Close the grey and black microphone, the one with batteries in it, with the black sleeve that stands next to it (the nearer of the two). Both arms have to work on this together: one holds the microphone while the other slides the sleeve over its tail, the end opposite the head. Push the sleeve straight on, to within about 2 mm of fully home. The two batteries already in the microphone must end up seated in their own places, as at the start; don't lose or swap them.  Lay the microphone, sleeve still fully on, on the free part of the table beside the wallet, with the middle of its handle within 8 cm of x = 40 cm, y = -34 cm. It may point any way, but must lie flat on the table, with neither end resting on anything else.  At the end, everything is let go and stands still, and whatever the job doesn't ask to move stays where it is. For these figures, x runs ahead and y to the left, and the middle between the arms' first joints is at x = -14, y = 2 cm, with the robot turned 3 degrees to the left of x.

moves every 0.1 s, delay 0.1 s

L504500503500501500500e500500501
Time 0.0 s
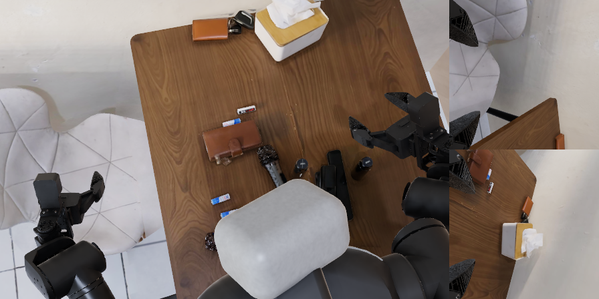C572 R576785370456555571584498553093e598780252 L411828345500560580600498502093e460784227

L517498511500504500500e499500503
L536496521501509500500e498500505
L554494530502514500500e497500508
L571493533502518500500e496500510
L586493533501521500500e495500512
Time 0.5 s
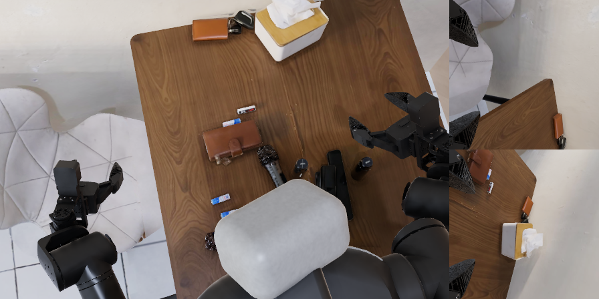C572 R576785370456555571584498553093e598780252 L431826355514559580599497485093e460785229

L597493528501523500500e495500513
L605494520501525501500e495500513
L610497509500526502500e495500512
L611499498500527502500e495499512
L608501486499526502500e495499511
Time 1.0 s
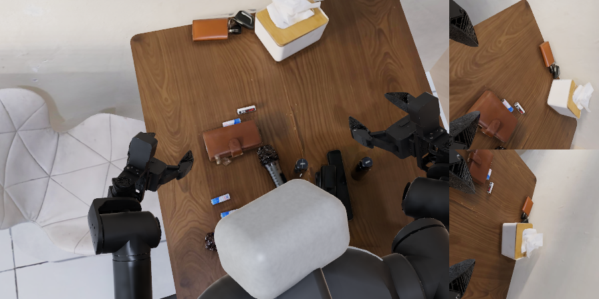C572 R576785370456555571584498553093e598780252 L482824362545559568584499446093e457784235

L600504476499525503500e495499510
L591506469499524503500e495499509
L578508464499522503500e495499508
L564509463498519503500e495499506
L550509465498516502500e496499505
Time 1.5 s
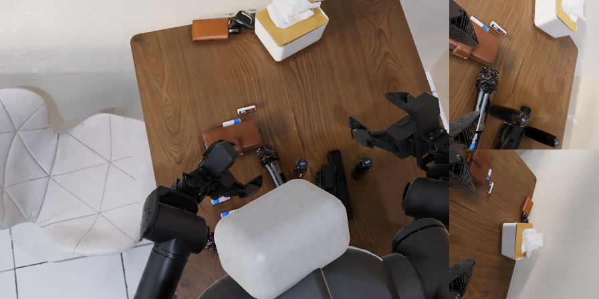C572 R576785370456555571584498553093e598780252 L524828347564563545558500418093e455784239

L536507473499512502500e497499503
L521505483500507501500e498499502
L508502493e498500501
hold
hold
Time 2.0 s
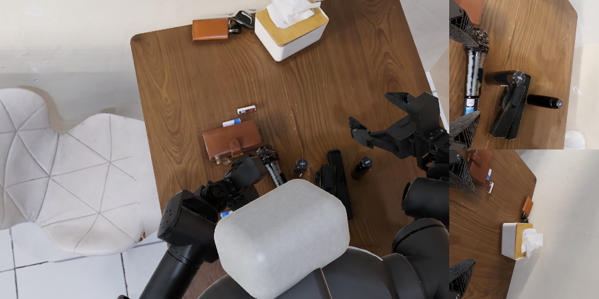C572 R576785370456555571584498553093e598780252 L534830339568564537548500412093e455784240

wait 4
L505504502500500500494
L509509504500500500494
L517514507500500500484
L520517510500500501487
L523517511499500500481e509499520
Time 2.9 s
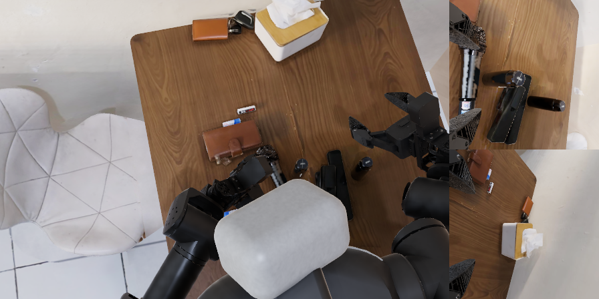C572 R576785370456555571584498553093e598780252 L539835342567564537548501412080e457784243

L522515511499500500486e506498522
L513509508500501501491
L514506506500501500491
L514505507500500500494
L514505507500500500495
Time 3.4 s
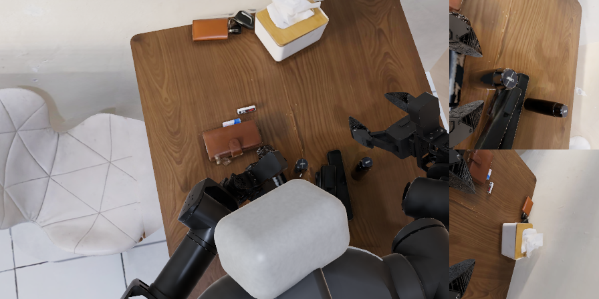C572 R576785370456555571584498553093e598780252 L546840346567565537548500412063e461784250

L509502505e496497513
L507502504500500500495e493496513
L505504504500501501495
L506504503
L508502503
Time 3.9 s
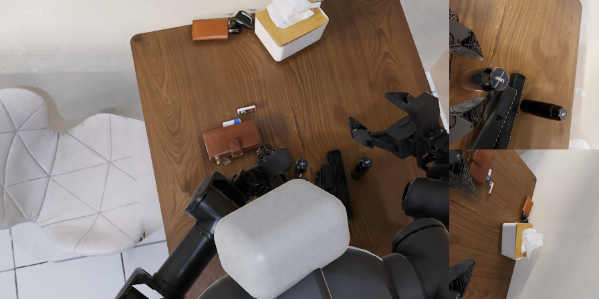C572 R576785370456555571584498553093e598780252 L550842348567565536548500412057e461782255

L508501504
L508501503e496496511
L505500503e492496511
L500501502501500501460
L499501500501500500460
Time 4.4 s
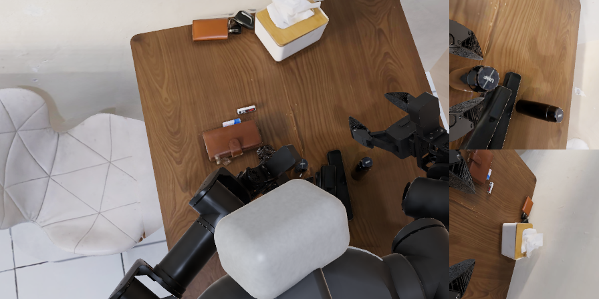C572 R576785370456555571584498553093e598780252 L553842349567564537548500412049e462781259

L501501499500500500460
L500502498499500500466
L501501498499500500466
L500501498499500500466
L500501498
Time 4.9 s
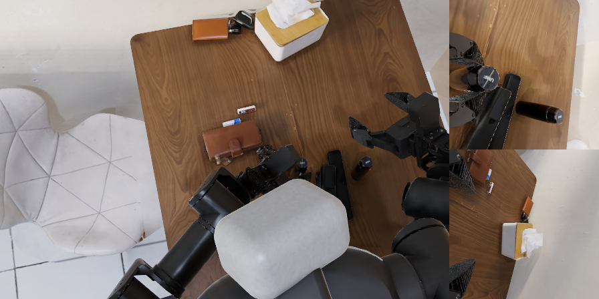C572 R576785370456555571584498553093e598780252 L553842350567564537548500412035e461781258

L500501498
L501501498
L501501498
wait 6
L497489498
L494477497
L491465498504501501490
L489461498506501501490
Re509497499 L490466498505501501490e479496501
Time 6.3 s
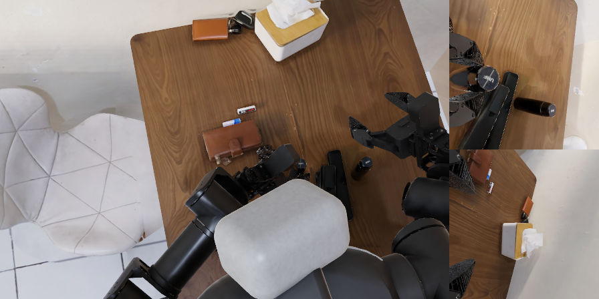C572 R576785370456555571584498553093e599780252 L549832347566565537547502412035e456781257

Re511496498 L486474495510502504490e473495497
R502500499 L479478495516504508490
L479484490518505508490
L481486490518504508490
R497505495499501500500 L481491488517504508490
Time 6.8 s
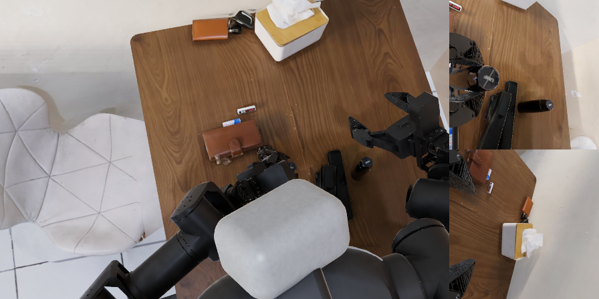C572 R576785370456555571584498553093e601779250 L540823344561562550542528414035e443778252

R493511490497501499500 L483491487517505508490
R487519483495501500500e503495483 L481493488516505508490
R484522479495501500500e502493479 L482494488516505508490
R483525475494501499500 L482495488517504509490
R482524475493501499500 L483496487516504508490
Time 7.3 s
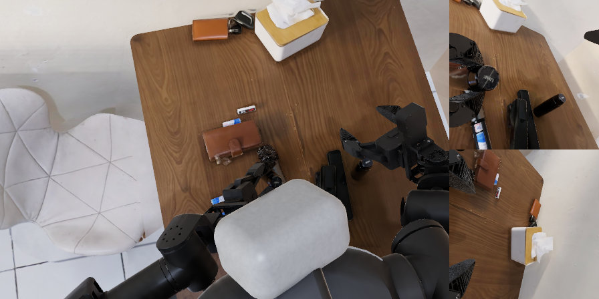C572 R570794362459560568586500551093e601777244 L529820339556554563529559424035e429773245

R482524476493502500500 L484496487516505508490
R482523477494502500500 L481496489516505508490
R481524476494501500500 L482497488516505508490
R482524476494501499500e499492482 L482497488516504509490
R482524476494502499500e501491484 L482498487516504509490
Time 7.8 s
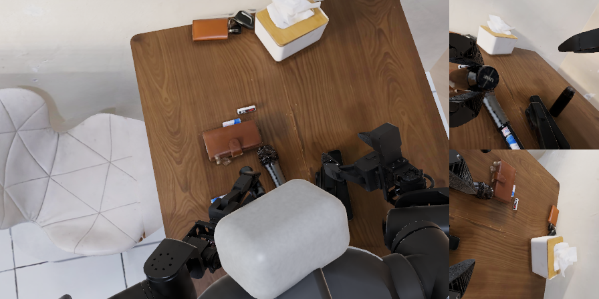C572 R562806351463568563588504547093e597775235 L520818334554541574514581444035e420767238

R481524475494501500500 L482498487516505508490
R482524475493501500500 L481499488516505508490
R482525476493502500500 L481499488516504509490
R482525476494502500500 L482499488515504509490
R482526475494501500500e499493488 L482499488515504508490
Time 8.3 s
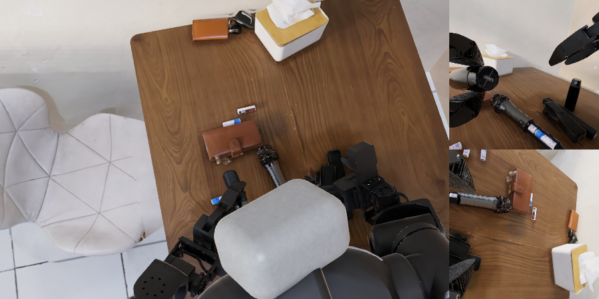C572 R554817340465574557590508544093e595772228 L511816329554527580498595470035e413761233

R484524477494501499500e502494493 L483499489515504507490
R487520481494501499500 L486500490512504507490
R488516484495501500500 L489500492509503506490
R492509491 L494499496505502503490
R495508493e509498500 L495499497505501502490
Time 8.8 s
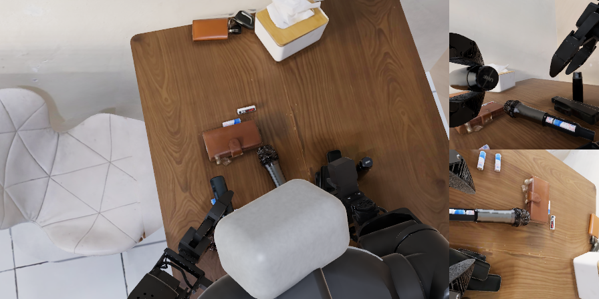C572 R548825332467579552590511541093e594769225 L504816325556517581487598489035e411757230

R496508493498501500500e511498501 L495497497506502502490
R497510491497501499500 L494499496505502502490
R497507494 L495499497504501502490
R496506495 L497499497504501502490
R497506495498500500500e510500503 L498499497503501501490
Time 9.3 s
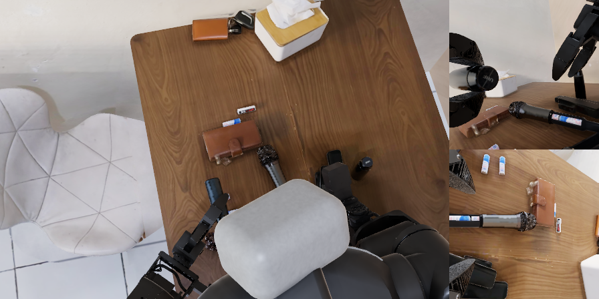C572 R546828329468580551591512540093e596769225 L501815324557512582483599497035e410757230

R497506495e512501506 L498499498503501501490
R500504498 L498498498503501502490
R499504497499501499500 L497498498503501502490
R499504497 L498499499
R498502499e506500503
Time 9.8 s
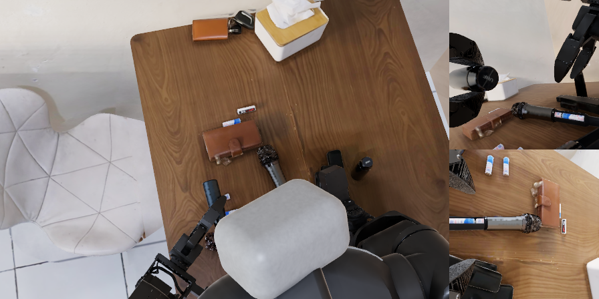C572 R545830327468581549591512539093e598768225 L500815323557510582481598501035e410756229

Re507500503 L501498500
L502498500
L501498500
L501498500
L502498500
L502498500
L501498500
L501498500
L502498500
L502498500
L501498500
L501498500
L502498500
L502498500
L501498500
L501498500
L502498500
L502498500
L501498500
L501498500
L502498500
L502498500
L501498500
R497504505500499500494 L501498500
R494509509500499500494 L502498500
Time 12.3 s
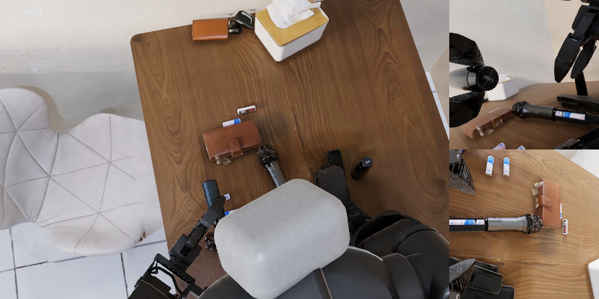C572 R544831328468581549591512539092e600770228 L500815323557510582481598501035e410756229

R489515515500499500485 L502498500
R485519519500498501488e505514527 L501498500
R484521522501498501482e507514530 L501498500
R487521520500499500487 L502498500
R490514510499499500492 L502498500
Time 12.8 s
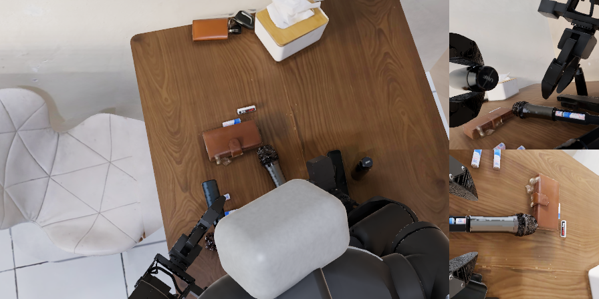C572 R539841337467581548590512541071e601775237 L500815323557510582481598501035e410756229

R491511509500499500490e505505516 L501498500
R492513509500499500492e508504517 L501498500
R493514508500499500494 L502498500
R495509505 L502498500
R495508503500500500494 L501498500
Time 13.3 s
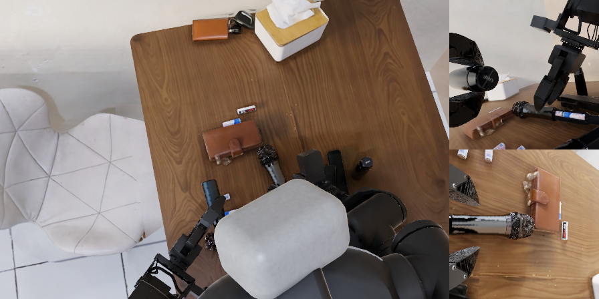C572 R536846341466581548590512542062e602777245 L500815323557510582481598501035e410756229

R496507503500500500494e507501511 L501498500
R496507503499500500495e509501513 L502498500
R498506502 L502498500
R496505502 L501498500
R496505502 L501498500
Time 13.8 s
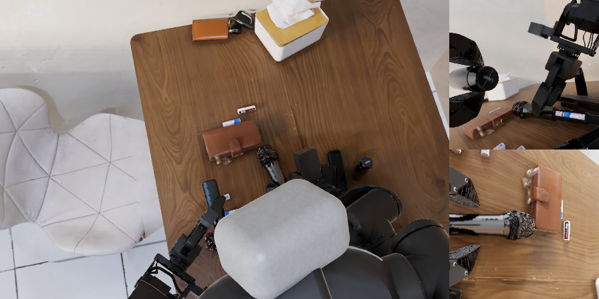C572 R534849343467581548590512541056e603778249 L500815323557510582481598501035e410756229

R497505502e507500508 L502498500
R497504502e509499509 L502498500
R499503500500499500460 L501498500
R498501499500500500460 L501498500
R498500498500500500460 L502498500
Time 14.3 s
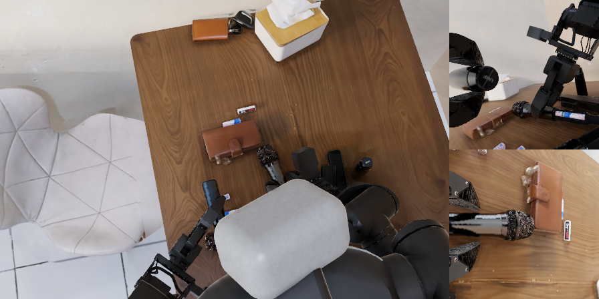C572 R534850344467581548590512542036e605778251 L500815323557510582481598501035e410756229

R500501498500500500464 L502498500
R500501498500500500464 L501498500
R499500498500500500464 L501498500
R499500498 L502498500
L502498500
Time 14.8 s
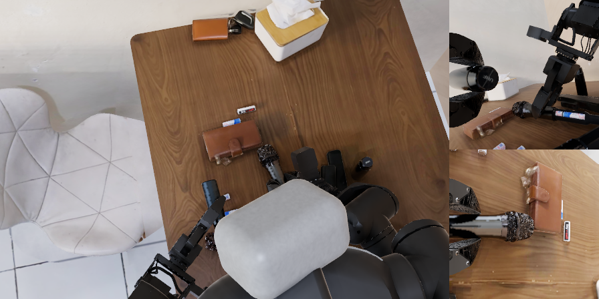C572 R534850344467581549590512542036e605778251 L500815323557510582481598501035e410756229

R499501498 L501498500
R499501498 L501498500
L502498500
L502498500
L501498500
L501498500
L502498500
L502498500
L501498500
L501498500
L502498500
L502498500
L501498500
L501498500
L502498500
L502498500
L501498500
L501498500
L502498500
L502498500
L501498500
L501498500
L502498500
R499488503 L502498500
R498476505 L501498500
R496465517 L501498500
R495459529503502500490 L502498500
R495468527503503500490 L502498500
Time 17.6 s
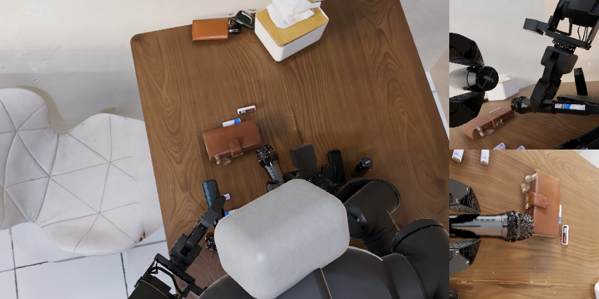C572 R533843345468583545590511542036e602780254 L500815323557510582481598501035e410756229

R492473530504503501490e491506524 L501498500
R493477532503504500490e491506530 L501498500
R493478538503504498490 L502498500
R492479539503504499490 L502498500
R490479540503505499490 L509499500
